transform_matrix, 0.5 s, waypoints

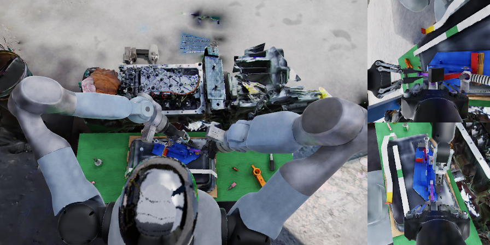R 309 -106 615, 8 37 -92, 98 -22 0, 15. L 333 -68 608, -19 -68 -70, 19 68 -71, 20. Camera -28 -38 1726, 38 1 -92, 6 -100 1
right matrix: 0.204 0.976 0.081 0.309 0.902 -0.219 0.372 -0.106 0.381 -0.003 -0.925 0.615; gripper: 0.015
left matrix: -0.964 0.187 -0.189 0.333 0.266 0.679 -0.684 -0.068 0.000 -0.710 -0.704 0.608; gripper: 0.020

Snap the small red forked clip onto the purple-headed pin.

right matrix: 0.239 0.969 0.067 0.302 0.900 -0.247 0.360 -0.129 0.365 -0.026 -0.931 0.636
left matrix: -0.903 0.360 -0.236 0.344 0.412 0.567 -0.713 -0.024 -0.123 -0.741 -0.660 0.662
